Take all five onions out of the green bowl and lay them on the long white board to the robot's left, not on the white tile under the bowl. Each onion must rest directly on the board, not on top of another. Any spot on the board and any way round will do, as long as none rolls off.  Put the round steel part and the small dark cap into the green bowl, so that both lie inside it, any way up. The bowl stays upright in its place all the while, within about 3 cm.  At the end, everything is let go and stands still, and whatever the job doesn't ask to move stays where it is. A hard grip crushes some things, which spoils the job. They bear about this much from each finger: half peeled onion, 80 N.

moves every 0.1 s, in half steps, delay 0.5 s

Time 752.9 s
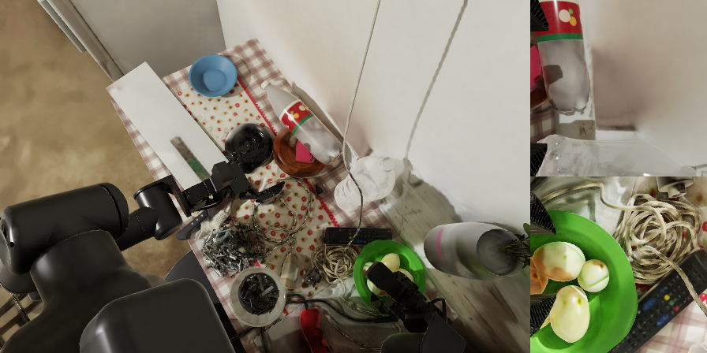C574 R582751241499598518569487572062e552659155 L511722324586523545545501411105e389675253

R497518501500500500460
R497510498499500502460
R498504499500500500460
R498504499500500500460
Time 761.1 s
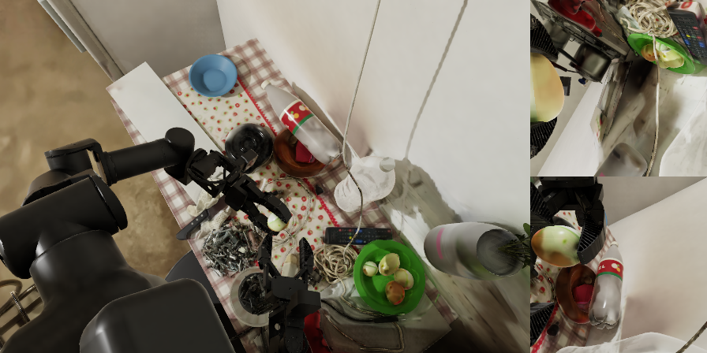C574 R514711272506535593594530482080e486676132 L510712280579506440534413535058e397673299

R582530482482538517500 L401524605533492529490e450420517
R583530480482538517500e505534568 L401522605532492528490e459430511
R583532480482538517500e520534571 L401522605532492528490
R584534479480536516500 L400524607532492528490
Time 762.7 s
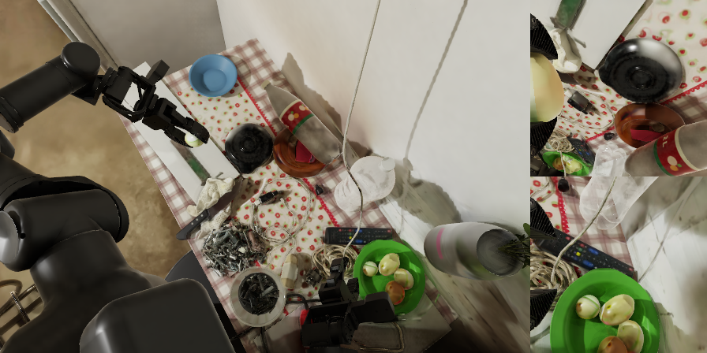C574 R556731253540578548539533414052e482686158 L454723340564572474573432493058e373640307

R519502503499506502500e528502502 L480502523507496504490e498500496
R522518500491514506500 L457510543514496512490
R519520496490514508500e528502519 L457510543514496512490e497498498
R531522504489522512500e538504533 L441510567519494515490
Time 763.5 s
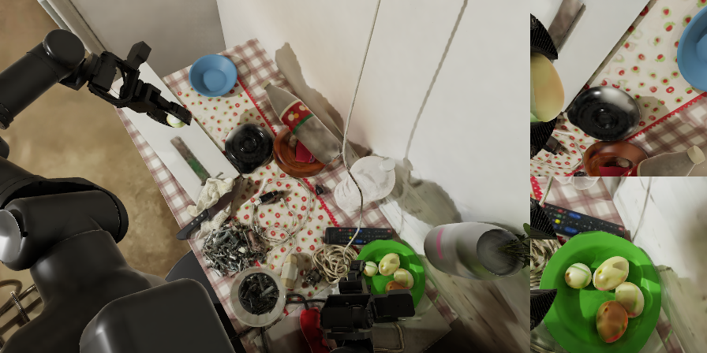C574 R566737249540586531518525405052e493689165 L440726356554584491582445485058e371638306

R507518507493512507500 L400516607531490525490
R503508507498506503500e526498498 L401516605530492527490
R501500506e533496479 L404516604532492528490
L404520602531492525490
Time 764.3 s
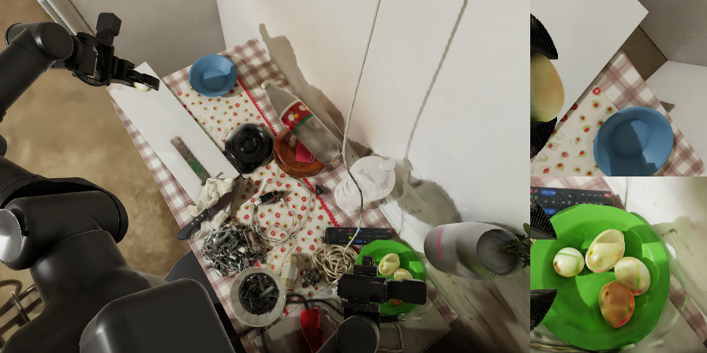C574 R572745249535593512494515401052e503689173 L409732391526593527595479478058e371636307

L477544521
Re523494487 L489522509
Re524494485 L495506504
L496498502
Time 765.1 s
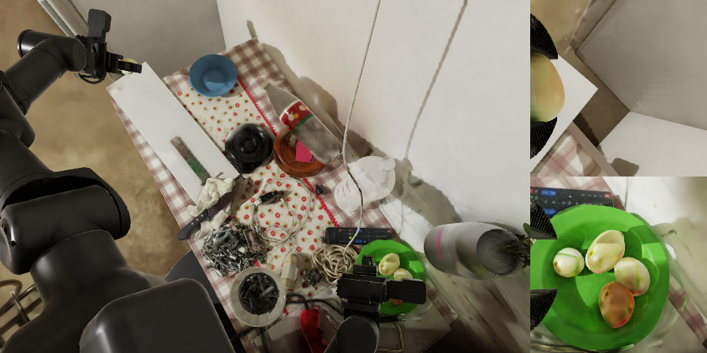C574 R572745249535593512495515401052e509687168 L388745413509588546598500481058e380641316

hold
hold
hold
L507518497
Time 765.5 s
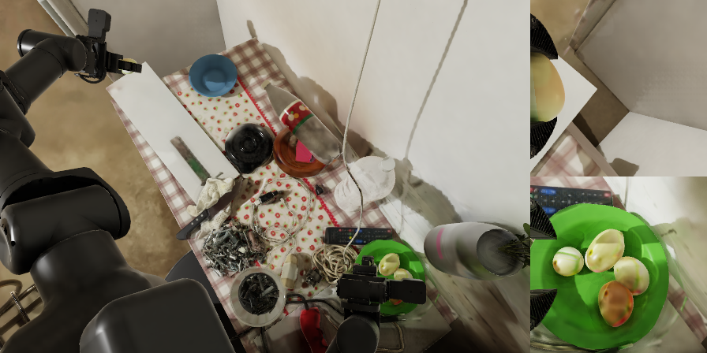C574 R572745249535593512495515401052e510687167 L388745413509588546598500481058e380641316

L513536494
L516558491
L513568492
L510560492
L508548496
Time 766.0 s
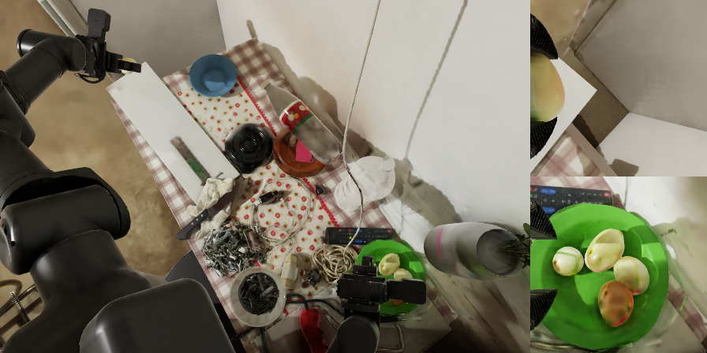C574 R572745249535593512495515401052e510687167 L388745414509588546598500481058e381641316

L504536501
L504530498
L503516499
L502508497
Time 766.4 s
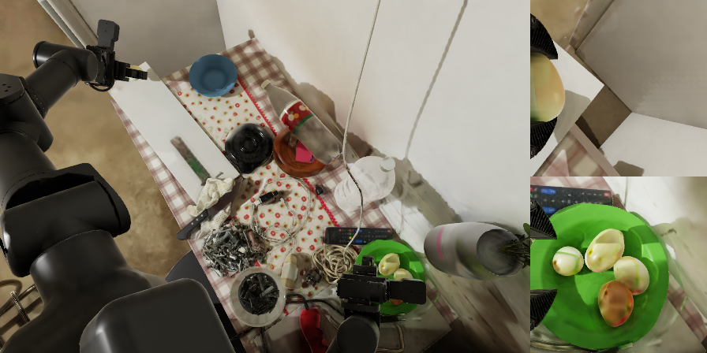C574 R572745249535593512495515401052e511687167 L390756413509588546598501480058e386647317

L503504499
L502504497
L502504497
L502504497
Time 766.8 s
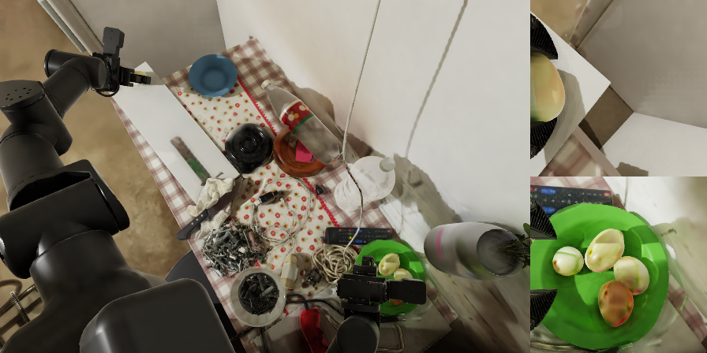C574 R572745249535593512495515401052e511687167 L390762413509588546598500481058e391652318

hold
hold
hold
hold
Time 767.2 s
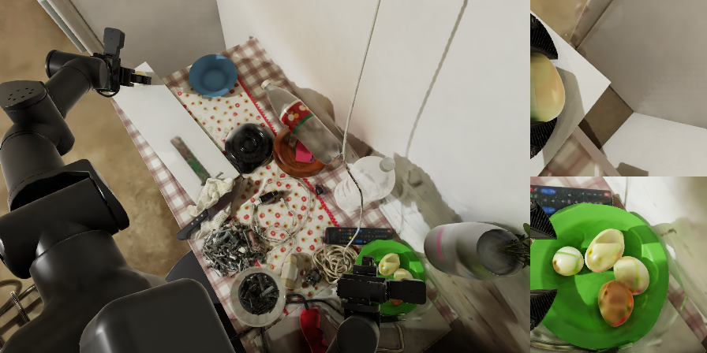C574 R572745249535593512495515401052e511687167 L391762413509588546598500481058e392653319

R507514504501506503500 L498500499500500500522
R513528509501510503500 L500500500500500500522
R518540512503510502500 L500500500500500500520
R518544512503510502500e524494511 L500500500500500500509
R516544508502508501500e530492505 L500480500
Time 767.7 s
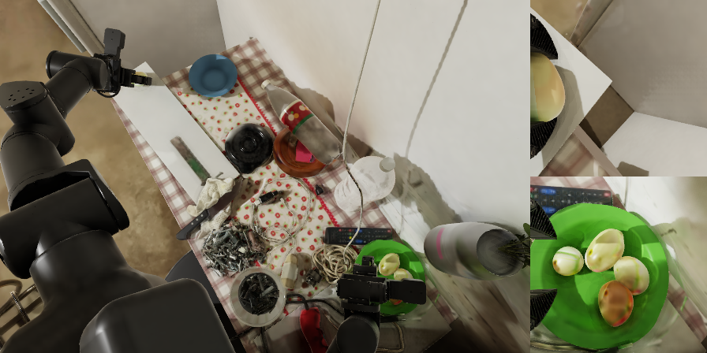C574 R572745249535593512495515401052e511687167 L391763413509588546598500481058e392653318

R516538508 L500460500
R513534506 L498428503
R512528503 L497410501
R508524506500500500490e522494503 L497424501
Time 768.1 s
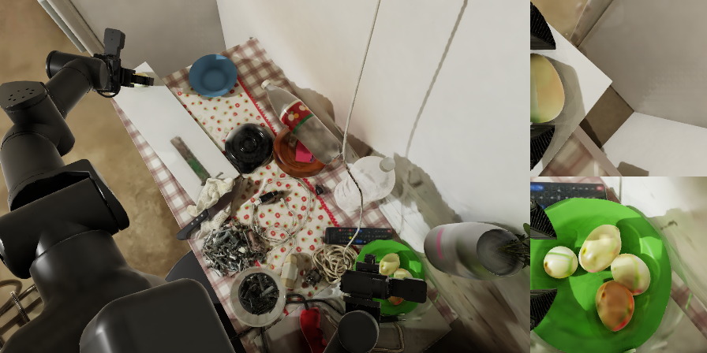C574 R575751251534593511488516402052e511687170 L391763413509588546598500481078e391652318

R506522509500500500490e525492502 L499446502
R507512504498500499460 L498474499
R501502503500500500460 L501488503
R499500502500500500463
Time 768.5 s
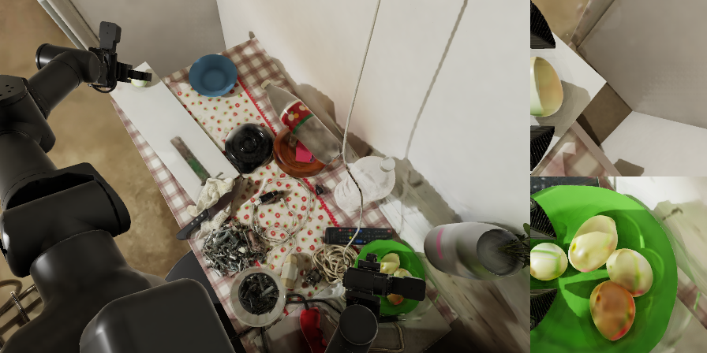C574 R578759251534593510486516402052e516686171 L391753412509588546598499482079e385647317

R499500502500498500463
R499500502500498500463
hold
hold
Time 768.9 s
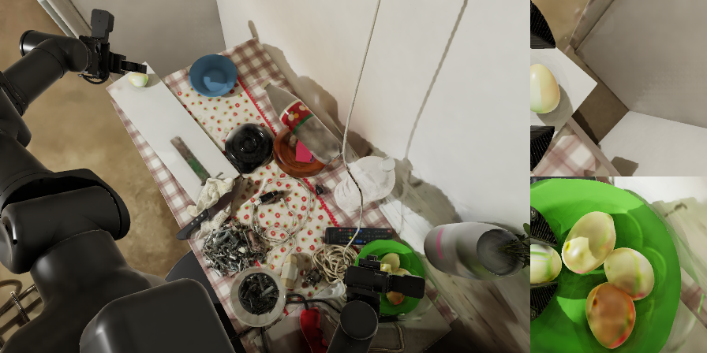C574 R579762252535593510485516402037e519685171 L391744412509588546598500481079e379640315

hold
hold
R499484502504494498490 L512492486495500497486
R499468502506490494490 L526486472491502492486
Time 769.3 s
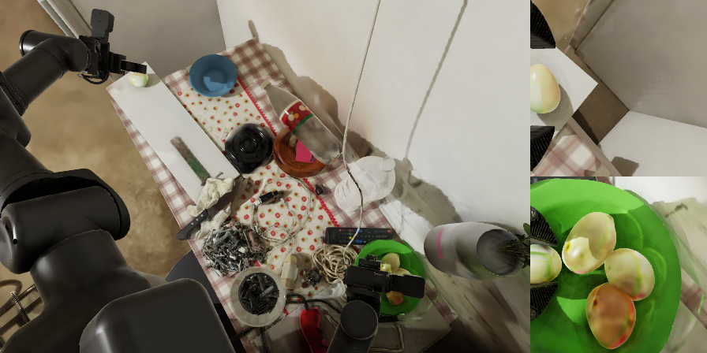C574 R579762252534593510486516402037e519685171 L391744412509588546598500481079e379640315

R496444499511482491490 L548472446486504486489
R491428499514474486490 L563466424479506481495
R471424500517468482490 L575456413476508479500
R445428507519464482490 L580452409474508478500
R421438510518460481490 L582452406472508477500
R410446510518462481490 L581454407472508477500
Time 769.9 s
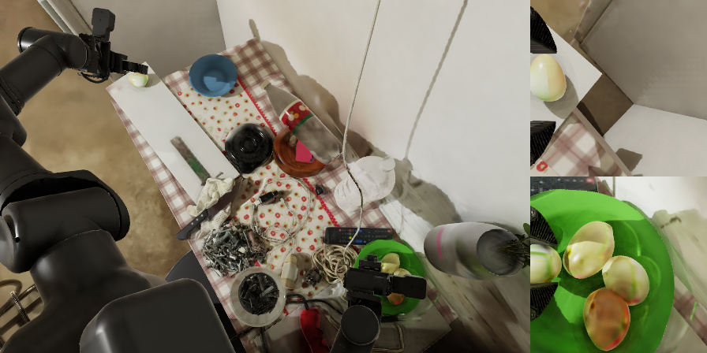C574 R579757253536592515492519402037e519685167 L395742408513590542598495480068e378638314

R405450513519462482490 L582460406472508477500
R405452513519462482490 L583464404472506477500e494512484
R407454517518462481490 L584466402472506477500e496514488
R406456522517462482490 L586466403473508475500
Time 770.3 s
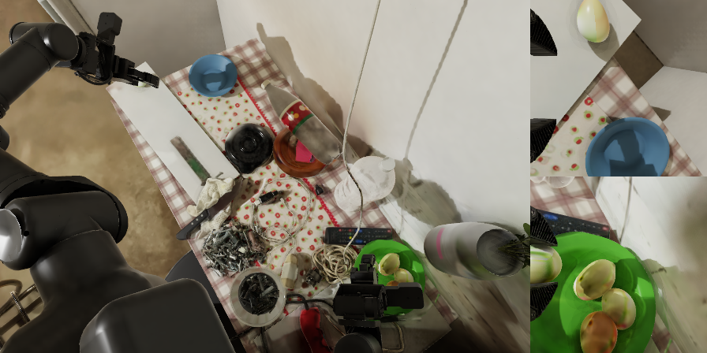C574 R573742255542584536518531407037e519682152 L411734389529593523595476478066e373635310

R409458528518462483490 L585472401473508475500
R412460531519462482490 L585478398471508476500
R415466535519462482490 L583482397469508477500
R415468537518462483490 L585482398469508477500
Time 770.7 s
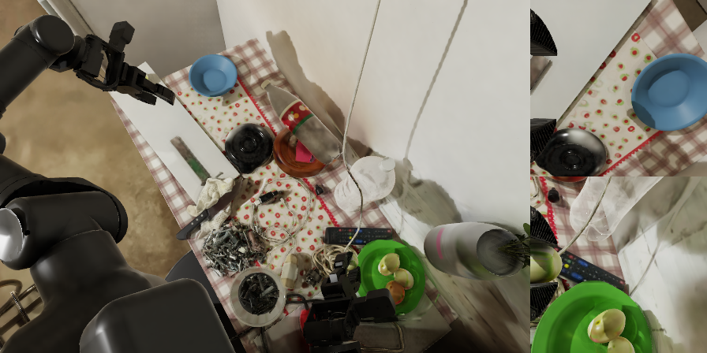C574 R555731259540571558547538421037e516677138 L428725369545589502588456480066e371635308

R419470542517464482490e493504503 L587484397471508476500
R423468547519464482490e494510513 L589486396471510476500e513504516
R427470545518466483490 L589490396471510476500e519506522
R437476540516470484490 L587492394469510477500
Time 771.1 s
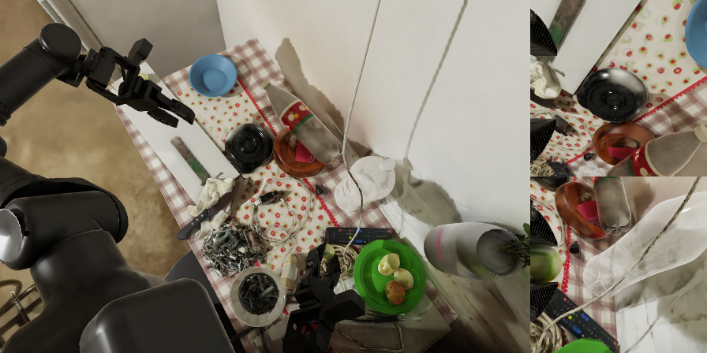C574 R538722265530556577572539443037e516673131 L447719349560578482577438486066e371637307

R456482531512480489490 L586492392468508476500
R471488522509488494490 L590490394471508476500
R488494511504494498490 L590492394471510476500
R498496506 L591488395469510475500
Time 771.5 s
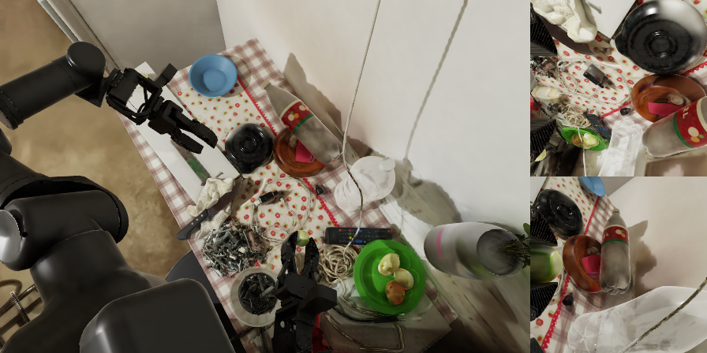C574 R521716274514542590589535470037e516673132 L465715329571560463564423497066e373639309

L585490405472508477500
L580490412474506478500
L560492439482504483500
L542496458488504489500
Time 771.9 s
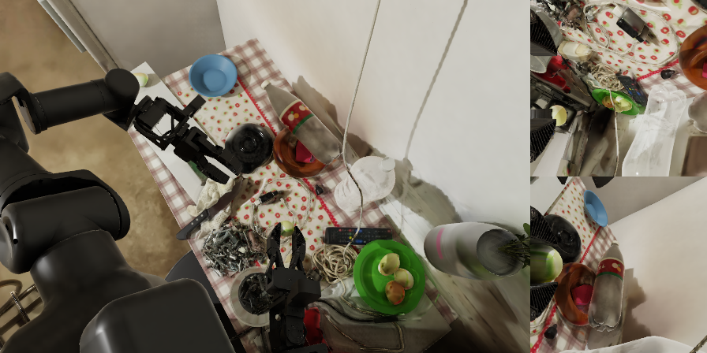C574 R513713279505535594594530484037e517674134 L480713310576541450552415510066e378643312

L521498483494502494500
L509500494
hold
hold
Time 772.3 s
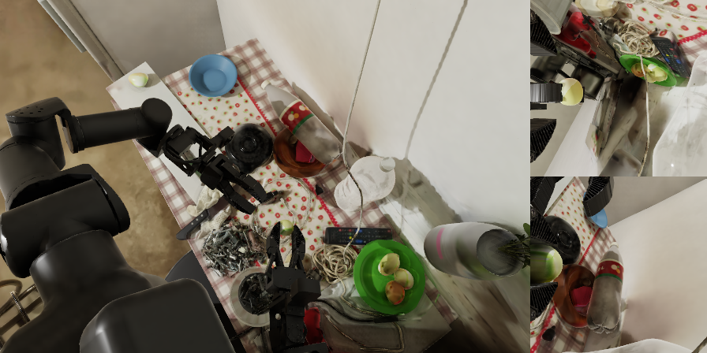C574 R513713279504534594594530485037e517675135 L498711289578515439538411526065e389658310

hold
hold
hold
hold
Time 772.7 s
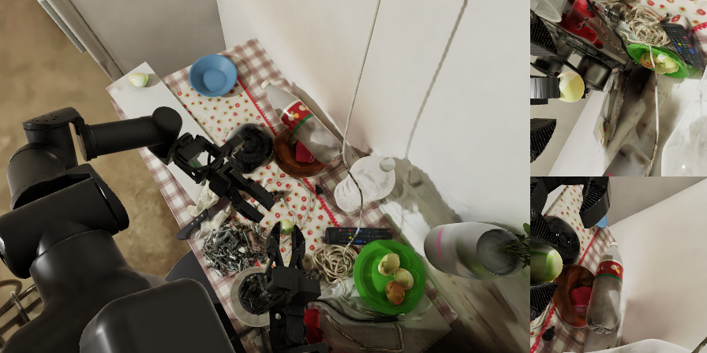C574 R513712279504534594594530485037e517675135 L502710285577510438535411529065e393663309

hold
L514504490
L529506481
L540506472503500499500
L545504468
L541502467
L537502469
L531502475500500500488
L527502477500500500488
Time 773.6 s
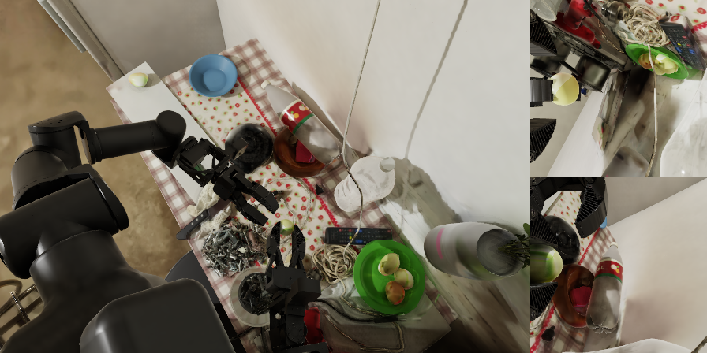C574 R513712279504534594594530485037e517675135 L505712283578511438535411528065e394666308

L515500488500500500460
L505498496500500500460
L500500500500500500460
L500500500500500500463
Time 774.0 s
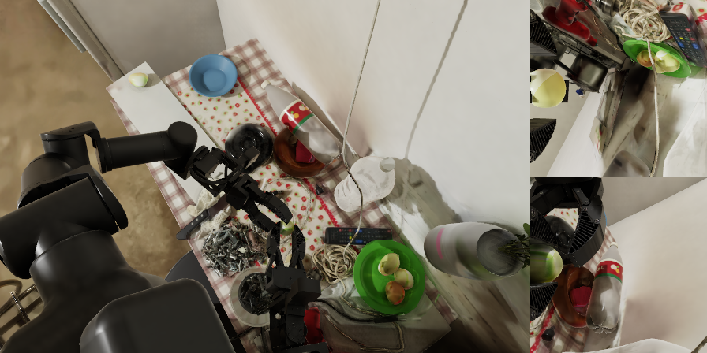C574 R513712279504534594594530485037e517675135 L513713277578511438535410528064e398670305

L500500500500500500463
L500500500500500500463
hold
hold
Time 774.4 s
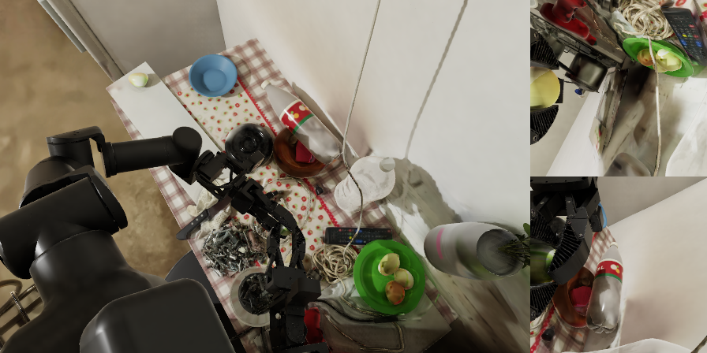C574 R513712279504534594594530485037e517675135 L516713275578511438535410528037e399671304

hold
hold
R498500499500500500524
R498500499500500500524
R498500499500500500522
R500500500500500500510
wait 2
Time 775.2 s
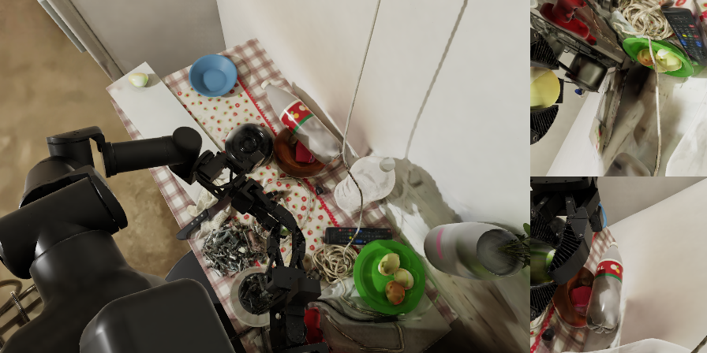C574 R513712279504534594594530485038e517675135 L516713275578511438535410528037e399671304

hold
hold
R504492469498500499517 L477496521
R508484438495500497517 L453494538503500502490
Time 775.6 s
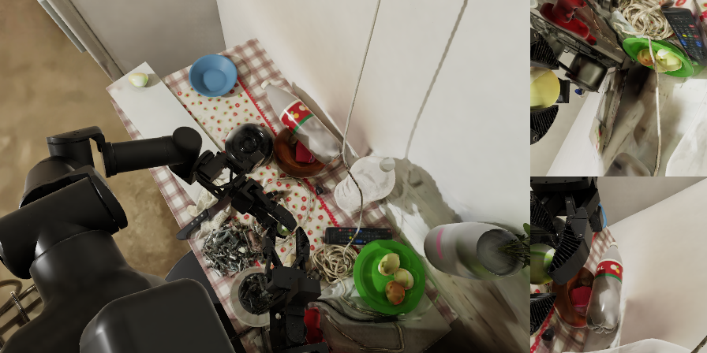C574 R513712279504534594594530485060e517675134 L516713275578511438535410528037e399671304

R542500415481502492513 L426502568509498508490
R570514412471504490505 L409502579512496511490
R605528425462506485491 L403512592521494519490
R617538439457506481490 L401518591528492523490
R630536449457506478492e545482515 L402520593531492525490
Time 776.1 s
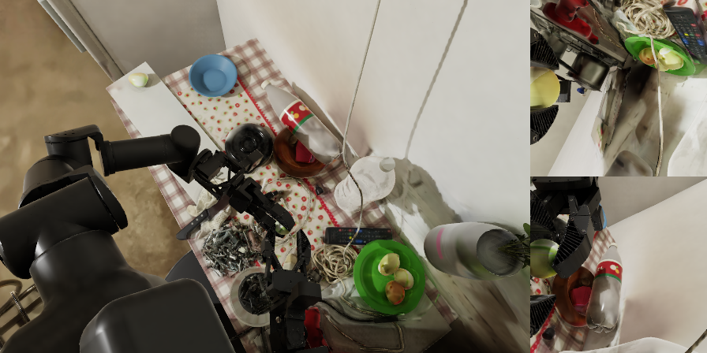C574 R513711276504535594594529485068e519672132 L513712277578511438535410528037e397669305

R631536450457506478500e540496527 L399522591532492528490
R633536452458508480500 L399524594533492529490
R633536452458508480500 L398524596533490529490
R630536452457508481500 L401520598532490528490
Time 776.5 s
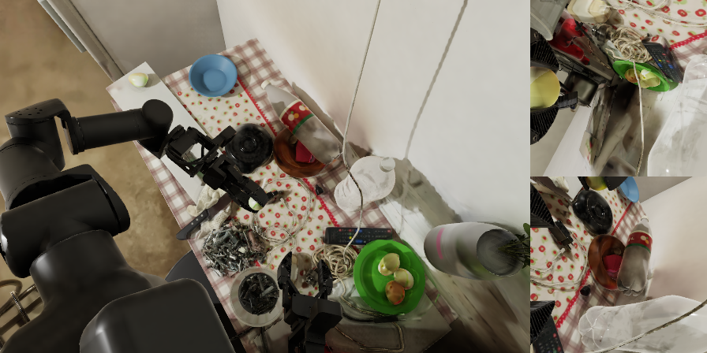C574 R527717259509555583595519477072e528661124 L496714293578525443542411519037e386656310

R629536454457508481500 L403518596533490527490
R623540457457506481500 L402518601533490527490
R614544458456506483500 L401518598533490527490
R587544474458506484500 L403518599533490527490
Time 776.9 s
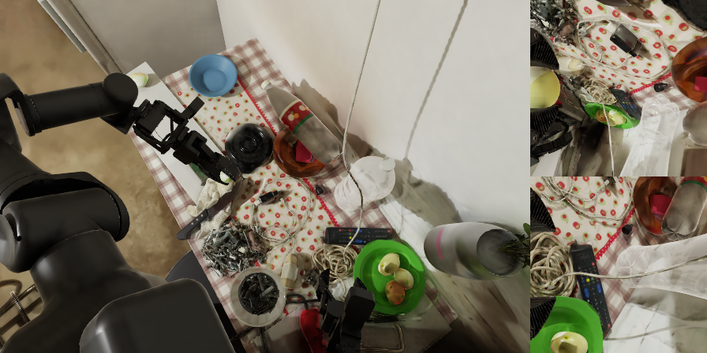C574 R552726247521577560595497470067e536659130 L476719313573552456559419502037e375641310

R562542490462506485500 L401518598533490527490
R529532503475504491500 L403518599533490527490
R515524503484502494500e518496548 L403518599533488527490
R509510501492502497500e523482520 L403516599533488527490
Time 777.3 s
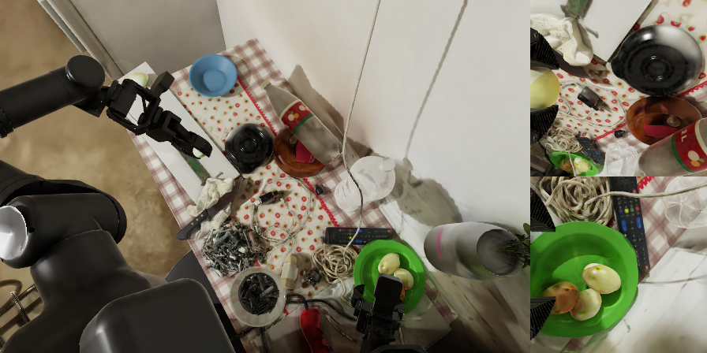C574 R576736236534588532592475471067e544662143 L456723332563574475574433489037e369635304

R508502498 L403516596532490528490
R508498496 L404516597532490528490
R502500497 L404518597533490527490
R502500497e521476497 L403518596533490527490
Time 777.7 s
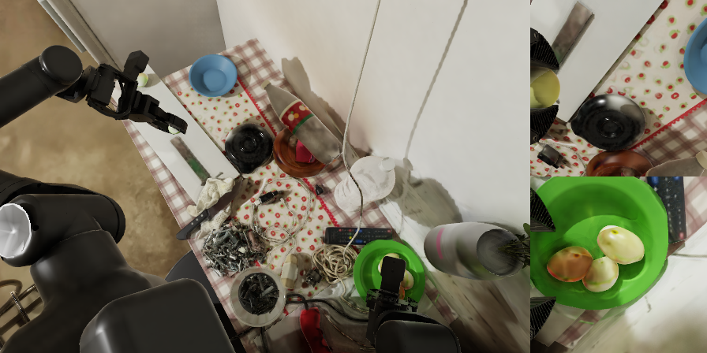C574 R586743234543590511589461475067e547666159 L436727352548588498586453481037e366634299

Re526470498 L406520591531490525490
R511498495 L418538580524492521490
L430556569519494518490
R496502502 L455576547511496509490
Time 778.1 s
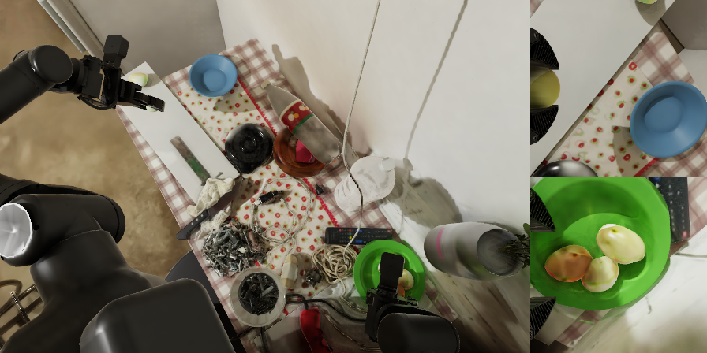C574 R587744234544590509588459475067e550664161 L416731372529593523595476478037e365634297

Re520476499 L474588528
Re523472498 L487582513
R509496494 L493570510
L499556504
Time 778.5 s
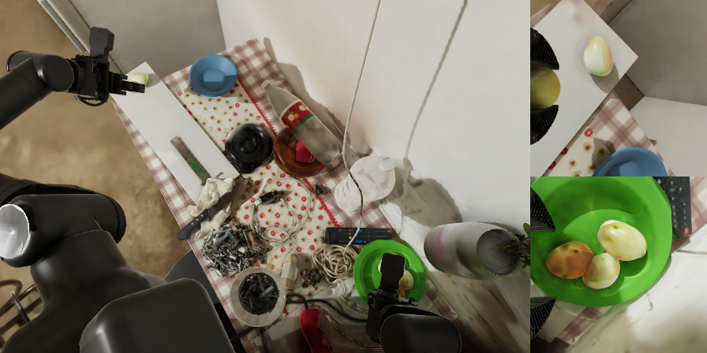C574 R588744234544589508588459476067e552661160 L397737391511589543598497482037e366636298

L502544504
L504532505
Re516478501 L502526504
Re515480503 L501512503
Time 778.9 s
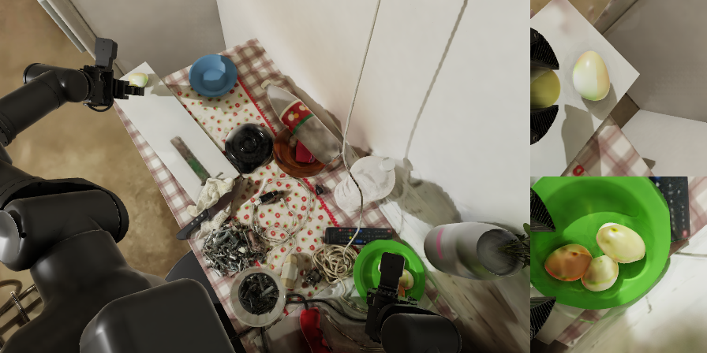C574 R587744234544589508588459475067e554659160 L392753396508588546599500483037e372643303

R505500496 L502504501
hold
R496502499
hold
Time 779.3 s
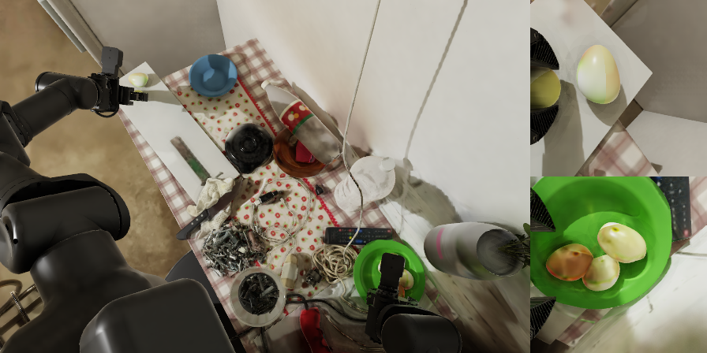C574 R587744234543590508588460475067e555658160 L392762396508588546599500483037e376648306

hold
hold
hold
hold
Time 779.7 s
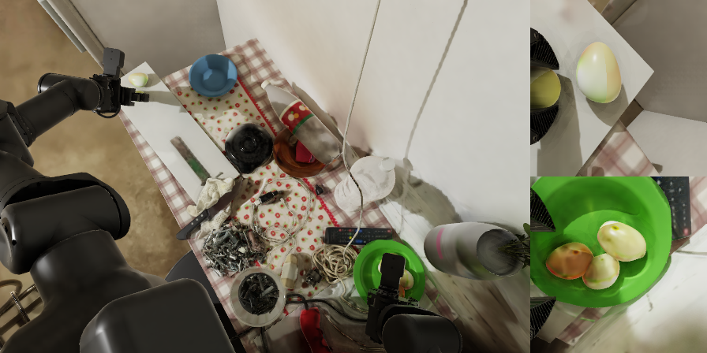C574 R587744234544589508588459475067e556656160 L392763396508588546599500483037e377649306

hold
R508516506498496503500 L500500500502500501522
R518530509494492506500 L500500500500500500522
R522540514493490507500 L501500498500502500520
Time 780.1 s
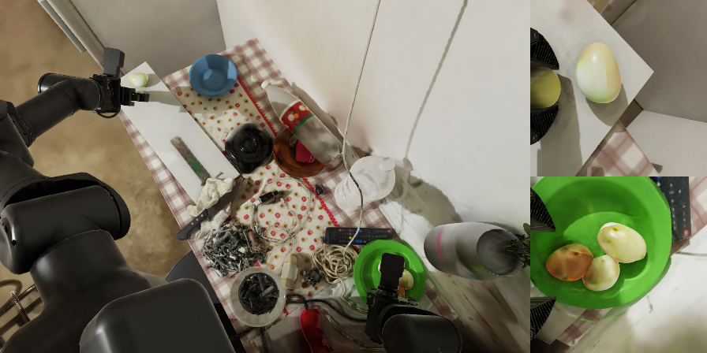C574 R587744234544590508588459475067e556656161 L392763396508588546599500483037e377649306

R522544514494490508500 L499500502500500500509
R521542509497494505500 L499478502
R517540507 L502458501
R511536505 L501430503
R507530504 L499412502
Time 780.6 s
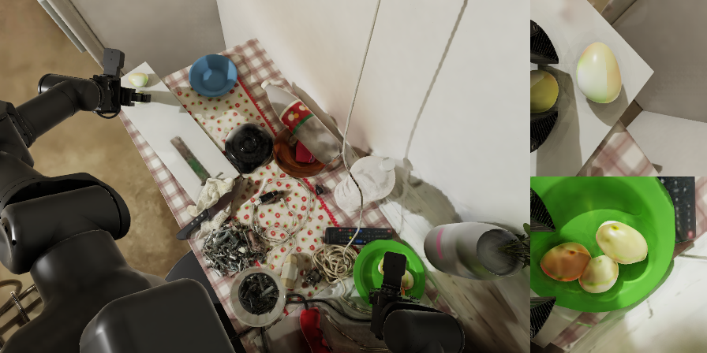C574 R590748235541591508590461479067e557655163 L392763396508588546599500483052e376649306

R507524504499498502485 L498422503
R506522506499498502485 L498444503
R504512505500500500460 L497476498
R498506503500500500460 L498492499
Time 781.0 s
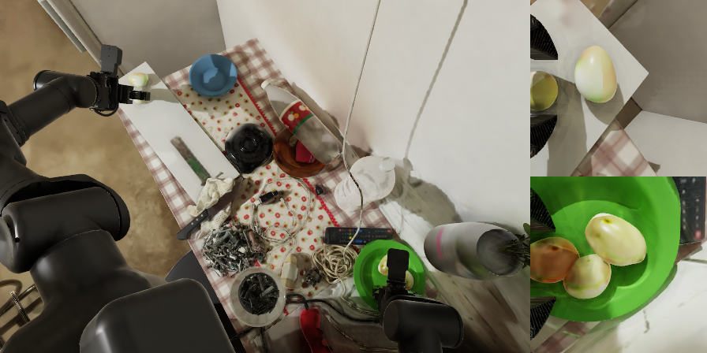C574 R594756236538592507592464483067e558655168 L392757396508588546599500483058e374646305

R497504501500500500460
R497502501500500500460
R496502499500500500460
R496504499500500500460
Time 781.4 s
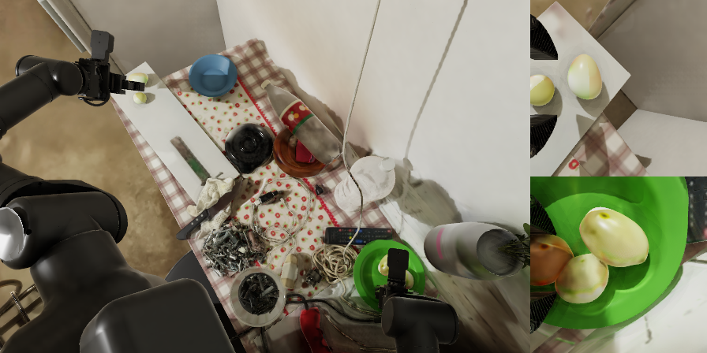C574 R596761237538592507592464484053e558656171 L392744397508588546599500483058e369638303

R494504501
R494502501
R496502499
R496502499
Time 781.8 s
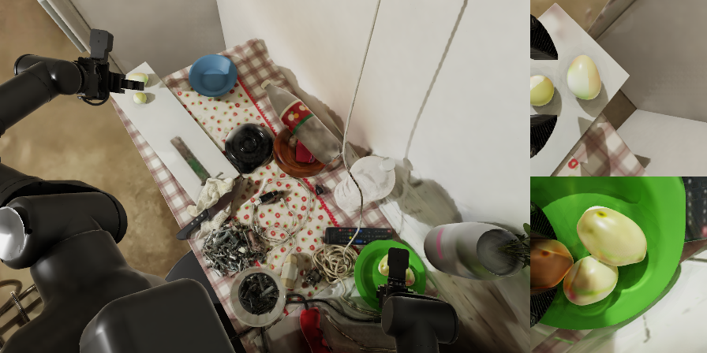C574 R596761237538592507592463483047e557656171 L392744397508588546599500483058e369638303

R496502499
R496502499
R496502499
R496502499
R493492500505498503490 L514492486495502497533
R490482501513498506490 L529484471491504492533
R492462497525500509490 L553470449484506484526
R494444498534500510490 L571460429477508477511
R484430499539498509490 L585450419473510475500
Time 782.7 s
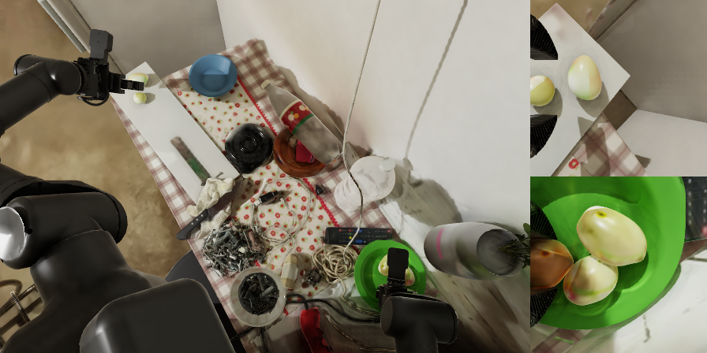C574 R596761237538592507591463483047e557656170 L392744396508588546599500483058e369638302

R469426503543498512490 L586448413472510474500
R438430514540498512490 L590452411473510472500
R417434524536498512490 L590454411471508471500
R396436537533498512490 L591458409470510473500
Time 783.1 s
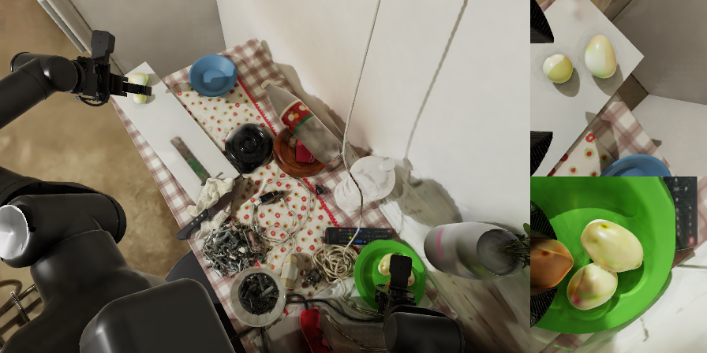C574 R593757237532593519594471480047e558653161 L400740388517591537598490481089e367635301

R396438537532500509490 L591462409470510473500
R392442543532498509490e472502460 L595466407471510471500e506510506
R389446544531498511490 L595470404469510470500e507514507
R395448550531498511490 L596472403469510470500
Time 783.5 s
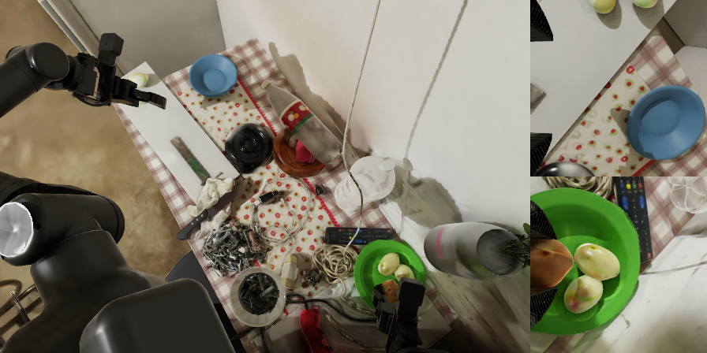C574 R583744240524586545596486475047e555646141 L419730369537592516592467479091e365632299

R395450553531498511490 L597476401468512472500
R395456557531498511490 L598480399468512472500
R390458564533498512490 L597482401468512472500
R393462568533498512490 L598486399467510471500
